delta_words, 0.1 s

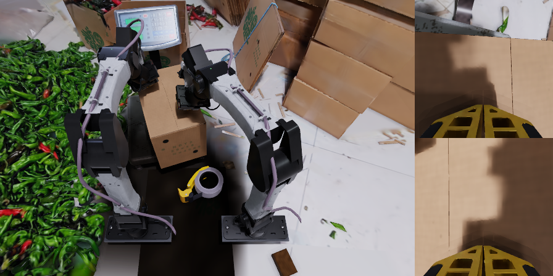R -79 616 526, -45 83 32, 88 36 31, 0. L -194 616 632, 18 83 53, 89 -37 28, 0. Camera 934, 0 84 54, 100 0 0

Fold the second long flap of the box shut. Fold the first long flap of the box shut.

R down 12 near 9 tipnear 2 tipright 2 L right 3 down 10 near 7 tipnear 3 ccw 1 tipleft 1
